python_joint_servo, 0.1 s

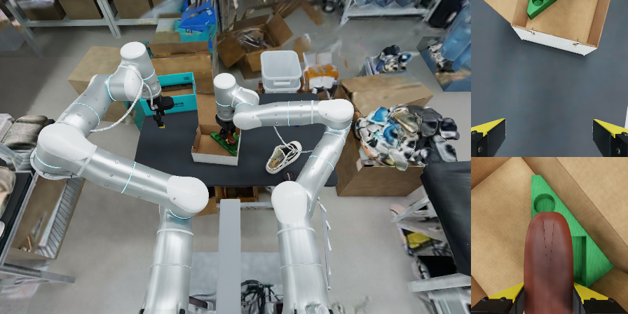R joints -23 37 10 116 -82 14 126, 741 45 109, 0 0 -100, 70 -71 0, 43. L joints 127 86 8 96 54 14 -11, 739 392 270, 0 0 -100, -99 -12 0, 85. Camera -117 -18 1266, 53 2 -85, 0 -100 -2
right.servo_j([-0.405, 0.651, 0.174, 2.018, -1.423, 0.236, 2.192])
right.gripper.move(0.043)
left.servo_j([2.208, 1.497, 0.133, 1.674, 0.939, 0.240, -0.199])
left.gripper.move(0.085)

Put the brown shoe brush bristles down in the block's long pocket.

right.servo_j([-0.405, 0.651, 0.166, 2.020, -1.429, 0.246, 2.191])
right.gripper.move(0.000)
